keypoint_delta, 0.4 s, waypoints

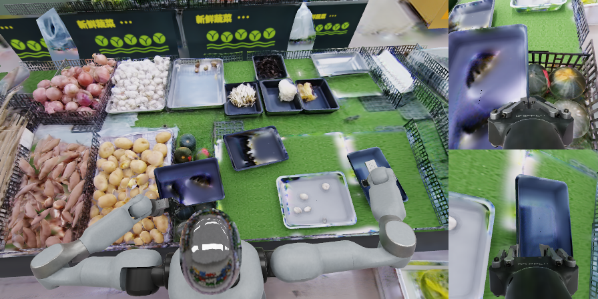R 743 1269 595, 33 87 36, 90 -40 15, 43. L -212 1304 478, 54 78 30, 19 24 -95, 3. Camera 1363, -1 85 53, 100 1 0

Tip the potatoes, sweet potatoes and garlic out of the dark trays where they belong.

R501500499494502501503499502 L500501501500496506502498497
